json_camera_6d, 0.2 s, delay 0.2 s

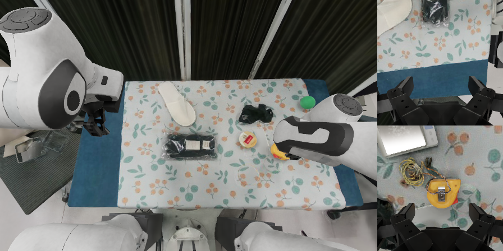R 387 73 794, 0 38 92, -13 92 -38, 85. L -231 -23 586, -1 39 92, -6 92 -39, 85. Camera 857, 0 -39 -92
{"right": {"position": [0.387, 0.073, 0.794], "rotation": [0.992, 0.117, -0.048, -0.126, 0.917, -0.379], "gripper": 0.085}, "left": {"position": [-0.231, -0.023, 0.586], "rotation": [0.998, 0.056, -0.018, -0.059, 0.919, -0.390], "gripper": 0.085}}

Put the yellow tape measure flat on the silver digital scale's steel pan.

{"right": {"position": [0.389, 0.074, 0.797], "rotation": [0.992, 0.114, -0.045, -0.123, 0.916, -0.381], "gripper": 0.085}, "left": {"position": [-0.231, -0.023, 0.586], "rotation": [0.998, 0.056, -0.018, -0.059, 0.919, -0.390], "gripper": 0.085}}
